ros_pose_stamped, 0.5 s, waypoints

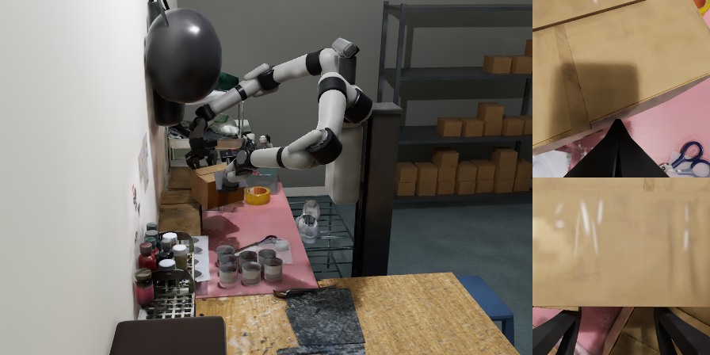R 467 -114 220, -27 47 -84, 85 52 1, 57. L 396 18 205, 10 -73 -67, -99 -14 1, 0. Camera 453 1796 897, -10 -93 -34, -99 11 0
right_pose: {position: {x: 0.4669, y: -0.1139, z: 0.2199}, orientation: {x: -0.469, y: -0.837, z: -0.143, w: 0.241}}
right_gripper: {position: 0.0572}
left_pose: {position: {x: 0.3962, y: 0.0177, z: 0.2051}, orientation: {x: 0.693, y: -0.597, z: 0.302, w: 0.268}}
left_gripper: {position: 0.0000}

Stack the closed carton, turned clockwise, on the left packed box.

right_pose: {position: {x: 0.4804, y: -0.0853, z: 0.2219}, orientation: {x: -0.497, y: -0.812, z: -0.171, w: 0.253}}
right_gripper: {position: 0.0578}
left_pose: {position: {x: 0.4333, y: 0.0111, z: 0.2205}, orientation: {x: 0.664, y: -0.622, z: 0.309, w: 0.277}}
